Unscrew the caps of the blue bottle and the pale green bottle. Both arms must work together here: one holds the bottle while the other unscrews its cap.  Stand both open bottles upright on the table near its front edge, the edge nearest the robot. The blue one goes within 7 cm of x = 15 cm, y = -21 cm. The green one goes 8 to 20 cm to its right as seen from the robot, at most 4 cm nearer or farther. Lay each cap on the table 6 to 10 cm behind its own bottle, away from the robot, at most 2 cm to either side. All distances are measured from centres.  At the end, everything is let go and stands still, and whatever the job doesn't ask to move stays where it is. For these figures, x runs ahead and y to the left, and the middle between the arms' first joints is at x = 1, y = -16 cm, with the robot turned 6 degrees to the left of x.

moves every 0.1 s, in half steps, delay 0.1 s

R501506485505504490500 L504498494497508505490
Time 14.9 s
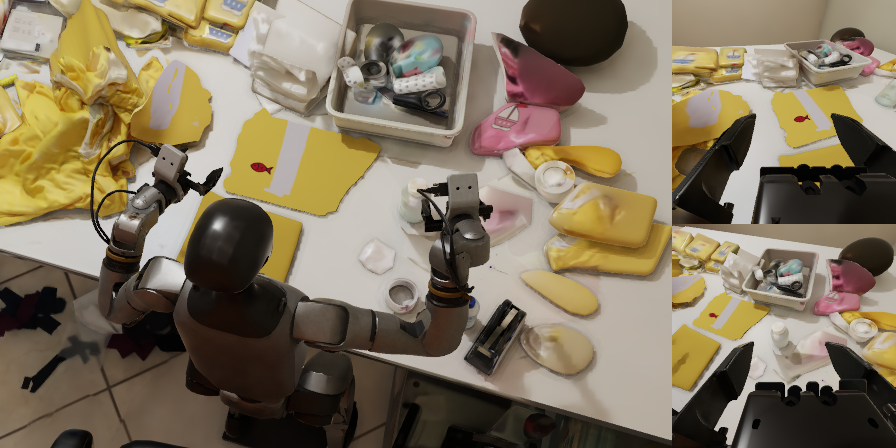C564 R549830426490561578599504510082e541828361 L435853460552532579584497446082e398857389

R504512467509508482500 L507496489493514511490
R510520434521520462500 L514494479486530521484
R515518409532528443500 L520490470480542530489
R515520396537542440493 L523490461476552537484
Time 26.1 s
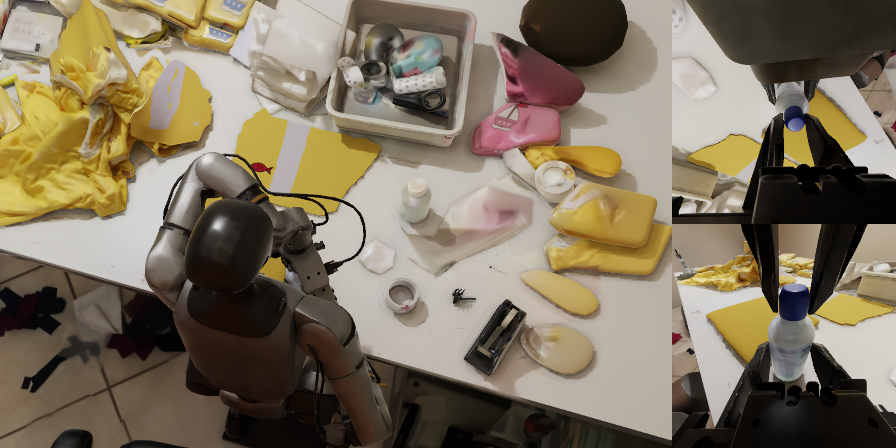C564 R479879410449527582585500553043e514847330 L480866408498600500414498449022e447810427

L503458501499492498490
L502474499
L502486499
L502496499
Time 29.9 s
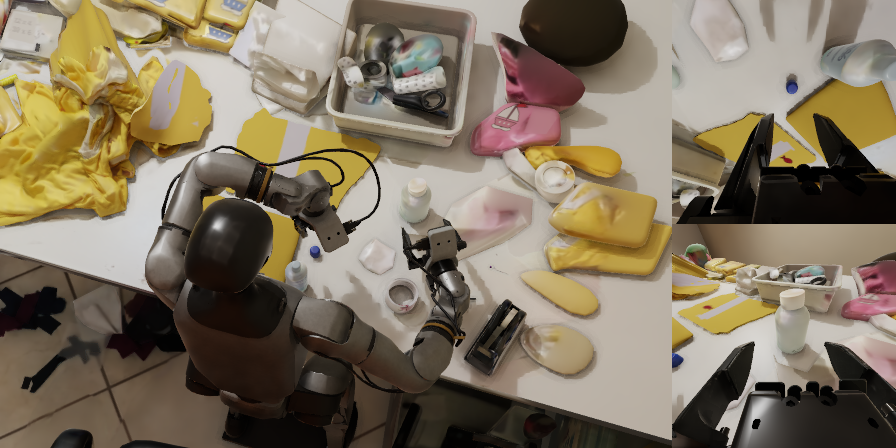C564 R542872434475528593597502525080e534842352 L488864427499600502413500451047e445808428

R516486505 L481402454496550501500
R514486504 L485428459496546501500
R511488503 L487448466496536501500
R507492502 L493474479496520501500e492470488
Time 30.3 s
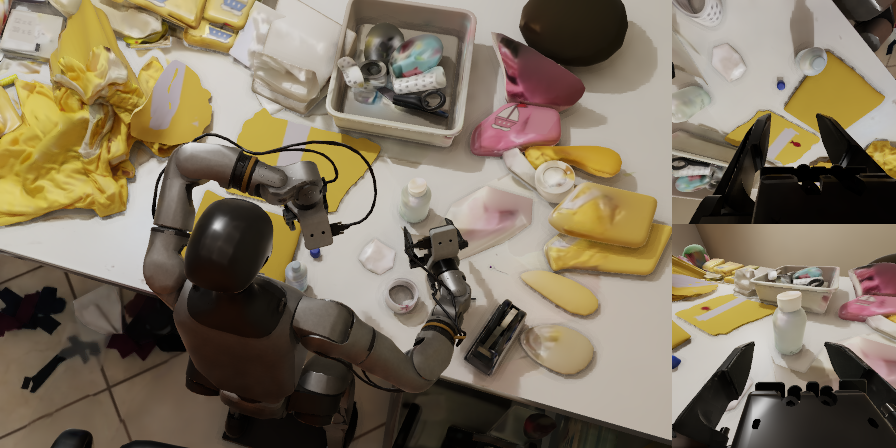C564 R543870434477527593597501524080e534842352 L485850421498600502403499475049e441799426

R503496501 L496488489496508499500e495478491
L498498494
L499502496
hold
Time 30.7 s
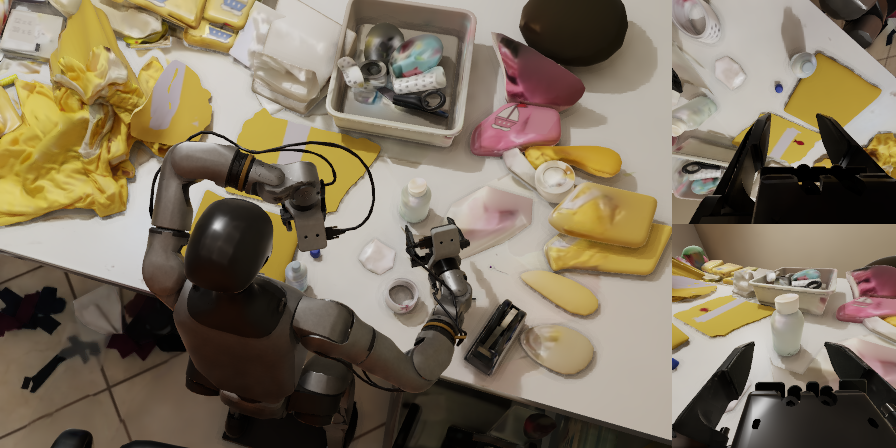C564 R544870434477527593597501524080e534842352 L484848420498600501402498479049e440796425

hold
hold
hold
hold
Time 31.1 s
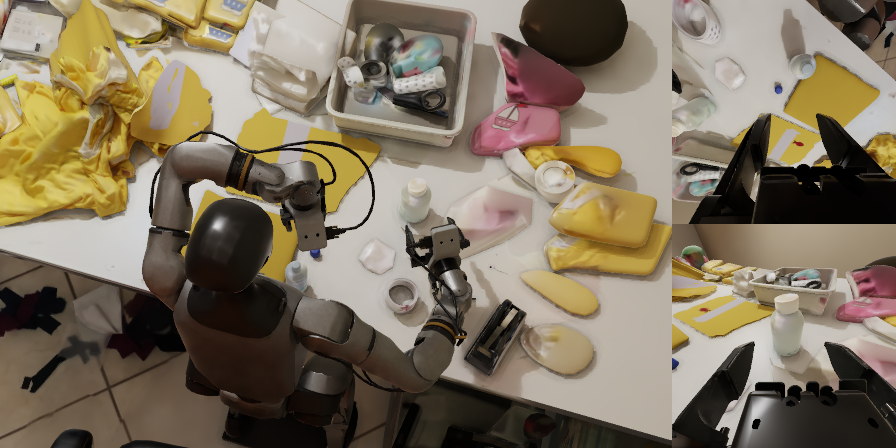C564 R544870434477527593597501524080e534842352 L484848420498600500402498478049e440796425

hold
R497506516
R493512532
R485530557
R477548573 Le501482489
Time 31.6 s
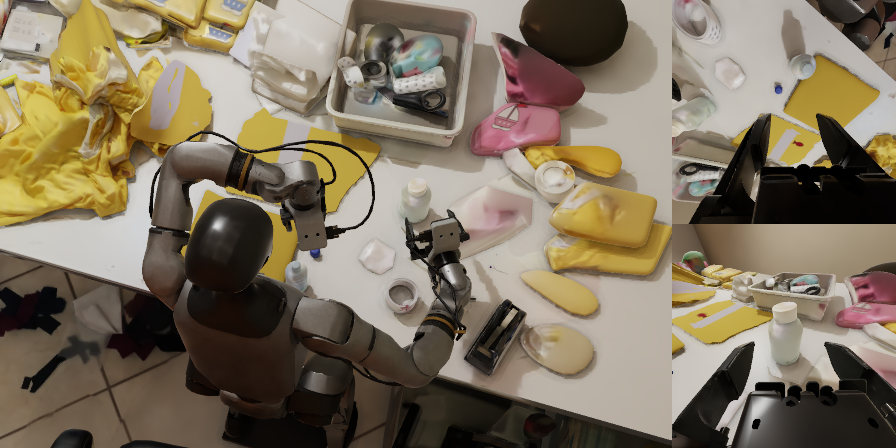C564 R543869441477524594597501523080e533844358 L484848420498600500402498478049e440795425

R477552573494498500500 Le503480489
R480552561491498499500
R484542537493498498500 L498504501
R488530521495498497500
